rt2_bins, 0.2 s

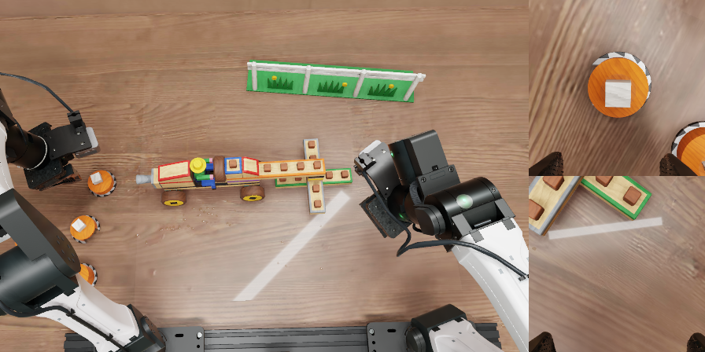R 234 -168 167, 34 12 -93, 59 -80 11, 58. L 321 394 116, 9 -23 -97, -92 -38 1, 45. Camera 20 38 903, 33 -1 -94, -2 -100 0

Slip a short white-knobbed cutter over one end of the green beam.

0 128 128 128 128 128 128 98 128 123 119 126 131 127 134
